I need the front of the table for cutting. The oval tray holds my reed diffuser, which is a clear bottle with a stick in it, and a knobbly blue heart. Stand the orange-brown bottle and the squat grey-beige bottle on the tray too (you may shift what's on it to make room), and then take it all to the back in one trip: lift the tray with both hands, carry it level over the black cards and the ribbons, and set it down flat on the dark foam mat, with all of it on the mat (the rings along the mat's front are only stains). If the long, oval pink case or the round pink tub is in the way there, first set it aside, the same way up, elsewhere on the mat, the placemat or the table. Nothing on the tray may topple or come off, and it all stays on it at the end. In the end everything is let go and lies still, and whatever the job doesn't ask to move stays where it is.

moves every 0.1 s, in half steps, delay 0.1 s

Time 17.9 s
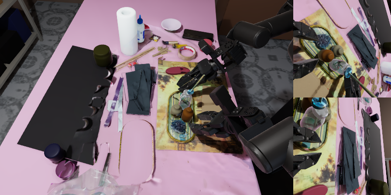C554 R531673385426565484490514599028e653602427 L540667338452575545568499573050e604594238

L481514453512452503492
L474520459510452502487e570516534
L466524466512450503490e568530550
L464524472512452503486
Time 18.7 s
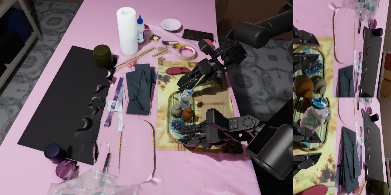C554 R531673385426565484490514599028e653602427 L527672326427566519513486598024e624601251

L500504496
hold
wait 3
R499512502499502502494 L502514501
R498524504499502502494 L502524501
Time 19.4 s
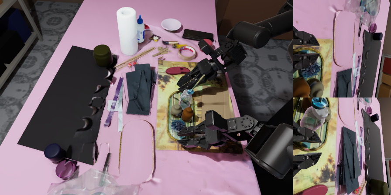C554 R531673385426565484491514599027e652602426 L526673325427566516509486599022e625602253

R502530501501500498495 L502528501
R499524497 L500524500
R497516497 L499518502
R499512497 L499512502
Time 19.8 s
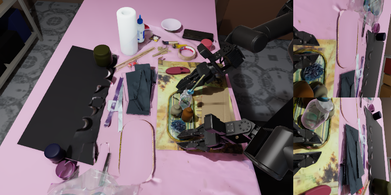C554 R531678385426565485491513599022e652603426 L527678324427566516509486599022e625602254

R499506497499500502479 L497506501500500500479
R499502497499500502479 L499504502500500500479
R502502501500500500487 L502504501501500498487
R501504507501500498494e495500511 L502506496499500497492
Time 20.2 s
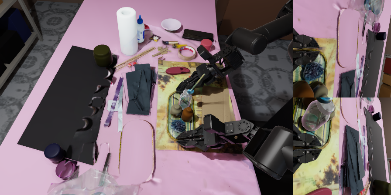C554 R531679384425565483491514599008e651603425 L526679325426566516509486599009e625603255

R500504506501500498494e495500511 L502506496498500499492
R500504504503500499494 L502506496498500499492
R500490504 L500492496
R500478504 L499478497
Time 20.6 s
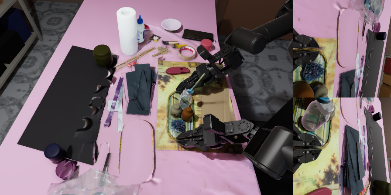C554 R531679384426565484491514599008e651603426 L527679325427566517509486599009e625603255

R498468504 L495470496
R495466502 L492468494
R495478502 L492480492
R495488502 L492490492
